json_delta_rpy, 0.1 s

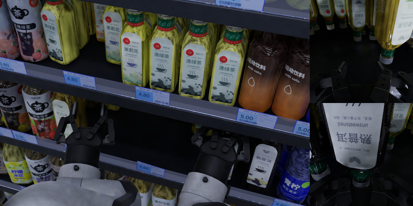R 513 -276 168, 94 -12 30, 13 99 0, 34. L 457 53 158, 93 26 26, -27 96 3, 56. Camera -116 -291 809, 68 21 -70, 30 -95 0

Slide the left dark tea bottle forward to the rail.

{"right": {"grip": 0.00}, "left": {"position": {"x": 0.8, "y": -0.7, "z": -0.1}, "rotation": {"roll": 0.1, "pitch": -0.3, "yaw": -0.2}, "grip": 0.65}}
